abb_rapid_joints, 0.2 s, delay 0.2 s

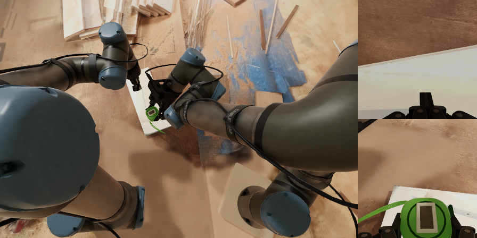R joints -44 -113 -117 -31 128 288, 364 116 58, -35 55 -76, 86 52 -2, 58. L joints -86 -104 -118 -49 87 -100, 497 191 58, 0 -3 -100, 97 24 -1, 1. Camera 74 -1 761, 36 1 -93, 1 -100 0
T_ROB_R: MoveAbsJ [-44.2,-113.2,-116.7,-30.5,128.2,287.9], vmax, fine, tool0;
T_ROB_R: g_MoveTo 58.2;
T_ROB_L: MoveAbsJ [-86.3,-103.6,-118.5,-48.6,86.9,-100.2], vmax, fine, tool0;
T_ROB_L: g_MoveTo 1.4;

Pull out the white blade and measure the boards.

T_ROB_R: MoveAbsJ [-45.6,-117.3,-112.8,-30.3,130.2,286.4], vmax, fine, tool0;
T_ROB_R: g_MoveTo 17.9;
T_ROB_L: MoveAbsJ [-86.3,-100.7,-123.0,-47.1,87.0,-98.5], vmax, fine, tool0;
T_ROB_L: g_MoveTo 0.3;
